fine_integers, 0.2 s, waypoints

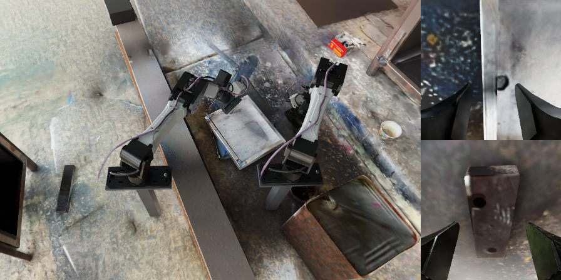R 372 -447 101, 12 3 -99, 48 -88 3, 87. L 479 -96 116, 28 -54 -79, -88 -47 1, 55. Camera -387 54 1296, 50 -4 -86, -3 -100 3
37166,-44735,10085,30352,7807,1917,8700,47901,-9574,11597,23140,-13767,7802,5460

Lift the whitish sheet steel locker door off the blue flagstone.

37258,-44803,9186,30232,7869,1816,4712,47755,-9507,11394,23196,-13810,7767,1195
